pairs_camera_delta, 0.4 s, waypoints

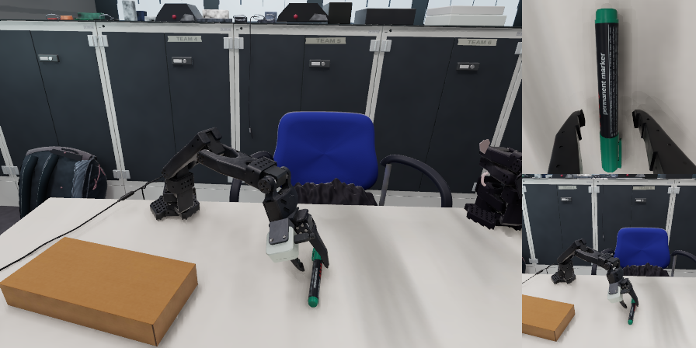R 85 149 549, 33 93 15, -89 26 37, 33. Camera 387, 1 -91 -41

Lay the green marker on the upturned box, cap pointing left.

position x=+6 y=+12 z=+0 rotation rx=-0.7 ry=+0.4 rz=-0.9 grip=-1
